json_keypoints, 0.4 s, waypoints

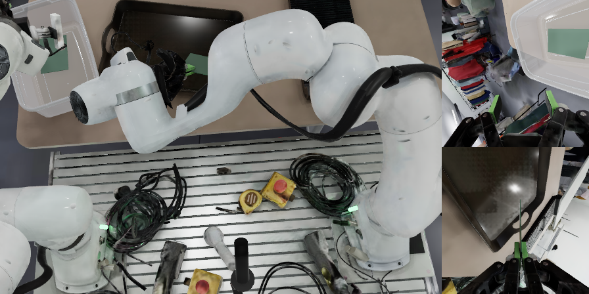R 369 73 117, 54 -60 -58, 61 -19 77, 2. L 455 475 241, 72 27 -64, -65 -6 -75, 73. Camera -174 13 1043, 33 -1 -94, -7 -100 -2
{"right": {"points": [303.9, 145.4, 187.5, 362.5, 75.3, 108.9, 375.9, 71.0, 125.8]}, "left": {"points": [368.8, 442.9, 318.2, 424.5, 472.8, 206.1, 485.3, 477.9, 276.3]}}

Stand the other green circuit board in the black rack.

{"right": {"points": [334.5, 87.3, 218.2, 396.0, 7.3, 152.5, 401.1, -0.9, 170.2]}, "left": {"points": [368.8, 442.9, 318.3, 424.4, 472.6, 206.0, 485.5, 477.8, 276.6]}}
